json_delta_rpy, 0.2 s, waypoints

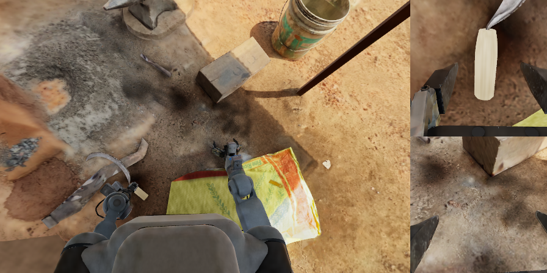R 415 -219 244, 81 10 -58, 12 -99 0, 101. L 173 251 126, 19 3 -98, 77 -63 13, 67. Camera 152 -6 1320, 25 -11 -96, -2 -99 10

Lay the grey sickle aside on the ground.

{"left": {"position": {"x": 3.7, "y": -1.6, "z": -19.4}, "rotation": {"roll": -0.6, "pitch": -0.3, "yaw": -0.5}, "grip": 0.60}}
